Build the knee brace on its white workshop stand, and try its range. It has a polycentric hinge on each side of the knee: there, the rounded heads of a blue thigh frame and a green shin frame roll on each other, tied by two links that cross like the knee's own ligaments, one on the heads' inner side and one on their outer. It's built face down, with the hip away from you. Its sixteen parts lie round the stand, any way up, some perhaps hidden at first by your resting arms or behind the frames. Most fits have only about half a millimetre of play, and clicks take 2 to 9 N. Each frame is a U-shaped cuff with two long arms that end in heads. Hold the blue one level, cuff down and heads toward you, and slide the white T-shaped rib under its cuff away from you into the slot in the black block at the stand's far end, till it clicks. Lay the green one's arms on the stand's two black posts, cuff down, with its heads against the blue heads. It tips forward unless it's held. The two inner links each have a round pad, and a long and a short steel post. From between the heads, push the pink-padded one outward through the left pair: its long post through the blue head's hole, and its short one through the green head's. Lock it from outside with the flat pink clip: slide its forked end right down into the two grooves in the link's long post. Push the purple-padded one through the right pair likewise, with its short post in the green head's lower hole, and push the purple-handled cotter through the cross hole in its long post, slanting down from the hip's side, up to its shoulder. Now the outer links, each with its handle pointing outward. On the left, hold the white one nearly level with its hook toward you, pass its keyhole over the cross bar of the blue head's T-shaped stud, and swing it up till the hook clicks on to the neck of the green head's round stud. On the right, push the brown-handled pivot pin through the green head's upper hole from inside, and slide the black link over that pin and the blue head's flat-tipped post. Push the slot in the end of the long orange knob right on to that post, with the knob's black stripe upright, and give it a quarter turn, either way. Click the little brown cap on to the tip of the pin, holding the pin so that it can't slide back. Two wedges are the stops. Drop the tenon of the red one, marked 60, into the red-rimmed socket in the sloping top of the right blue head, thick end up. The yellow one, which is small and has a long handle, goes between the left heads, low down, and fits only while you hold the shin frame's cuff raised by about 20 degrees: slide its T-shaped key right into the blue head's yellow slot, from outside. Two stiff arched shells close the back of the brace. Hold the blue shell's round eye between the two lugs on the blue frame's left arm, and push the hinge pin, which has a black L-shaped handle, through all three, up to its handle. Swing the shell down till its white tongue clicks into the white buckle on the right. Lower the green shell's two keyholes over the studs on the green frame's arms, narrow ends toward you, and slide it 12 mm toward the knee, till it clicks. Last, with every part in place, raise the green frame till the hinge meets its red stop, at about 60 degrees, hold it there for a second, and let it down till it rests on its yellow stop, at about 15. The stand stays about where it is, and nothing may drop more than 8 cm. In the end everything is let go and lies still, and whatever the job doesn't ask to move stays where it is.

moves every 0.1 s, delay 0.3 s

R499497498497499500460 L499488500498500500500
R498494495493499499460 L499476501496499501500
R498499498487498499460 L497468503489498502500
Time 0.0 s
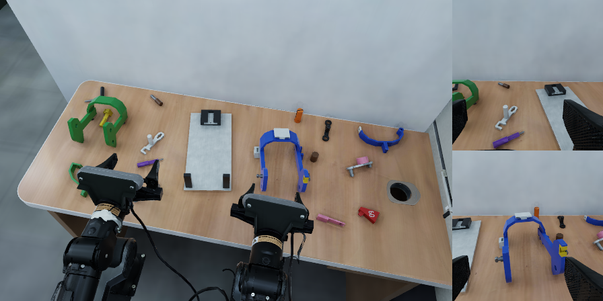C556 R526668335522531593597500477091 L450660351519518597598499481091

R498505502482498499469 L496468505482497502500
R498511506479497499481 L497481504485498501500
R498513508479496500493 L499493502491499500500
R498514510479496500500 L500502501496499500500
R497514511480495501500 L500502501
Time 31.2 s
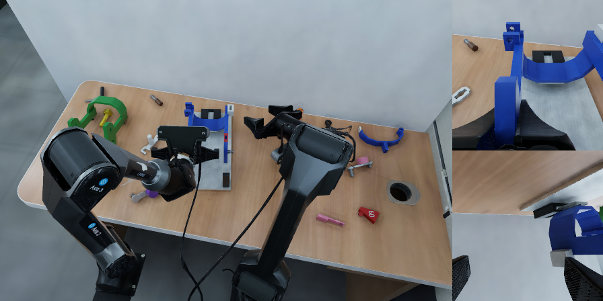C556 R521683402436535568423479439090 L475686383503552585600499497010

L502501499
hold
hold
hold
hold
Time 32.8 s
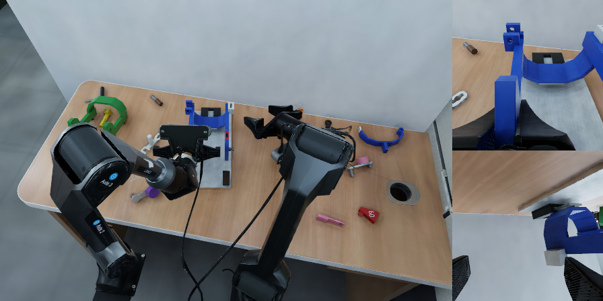C556 R521683402436535568423479439090 L475686385502550586600499498010

L501502500
L501502499
L501502499
L501502498
L501502498
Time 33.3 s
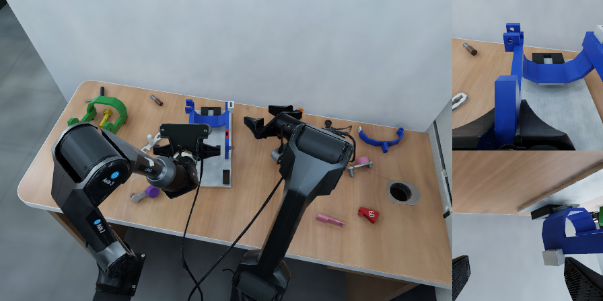C556 R521683402436535568423479439090 L475686386502550586600499499010

L501502499
L501502499
L501502499
L500501501500500500491
L500501504
L500501504
L500501503
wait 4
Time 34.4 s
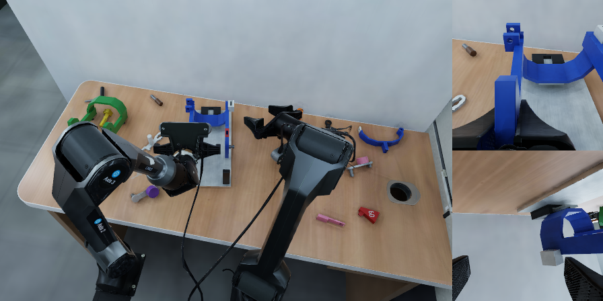C556 R521683402436535568423479439090 L476686387502550586600499498010

hold
L500501502501500500491
L500501504
L500500506
L500500507
L500500505
L500500503
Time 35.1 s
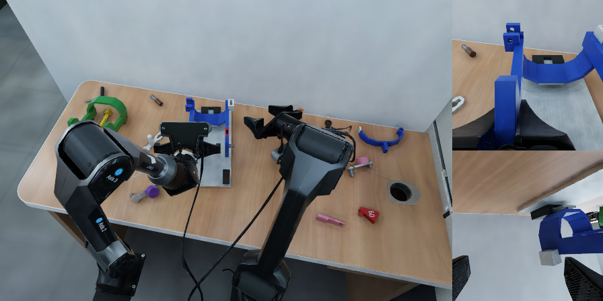C556 R521683402436535568423479439090 L476687388502550587600499499010

hold
hold
hold
L500500502
L500500505
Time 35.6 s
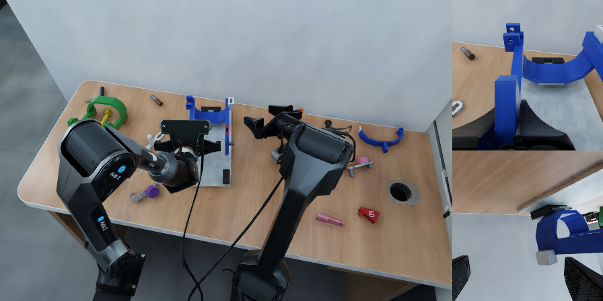C556 R521683402436535568423479439090 L476687390502549587600499499010

L501500507
L501500508
L500500505
L500500502
hold
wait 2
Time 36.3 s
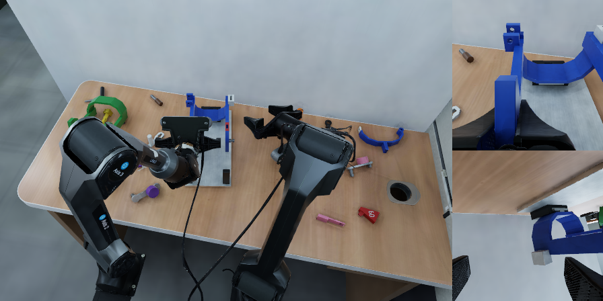C556 R521683402436535568423479439090 L476687392502549587600499499010

L501500503
L501500506
L501500505
L501500506500499500491
L501500507
L501500505
L501500502
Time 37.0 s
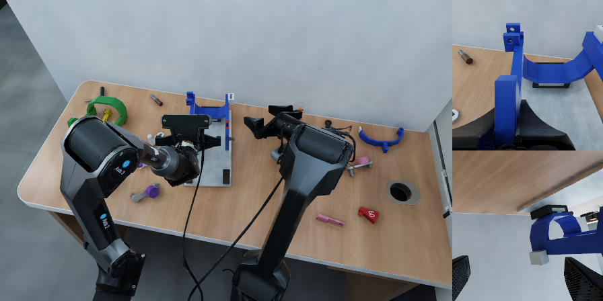C556 R521683402436535568423479439090 L476687394501550587600499499010

hold
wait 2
L500500500500500500514
L500500500501500500509
L500500500500500500506
L499504497
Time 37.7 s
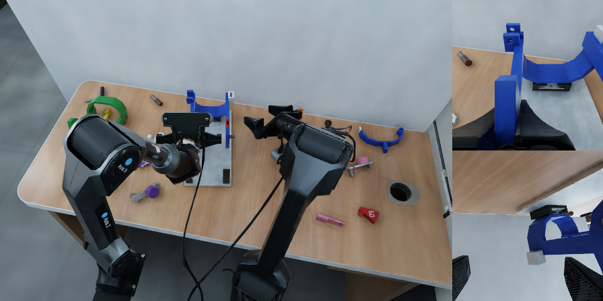C556 R521683402436535568423479439090 L476687395501549587600499500011

L499506496
L499506496
L499505496
L499505497
L499504497
L500503498
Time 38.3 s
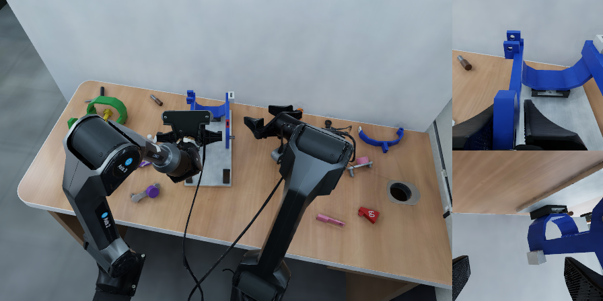C556 R521683402436535568423479439090 L476685396501548588600498500019

L500502498
hold
hold
hold
hold
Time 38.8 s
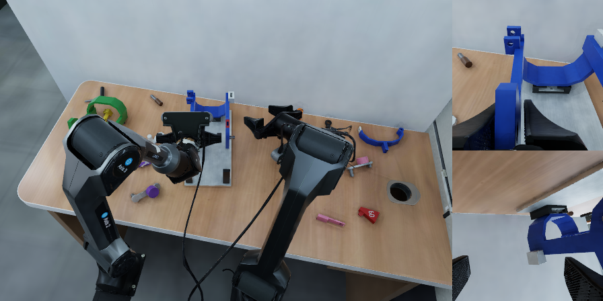C556 R521683402436535568423479439090 L476686395501549587600498500019

L500500500500500500481
L500500500500500500481
L500500500500500500491
L500500500500499499491
L500500500500500499491
hold
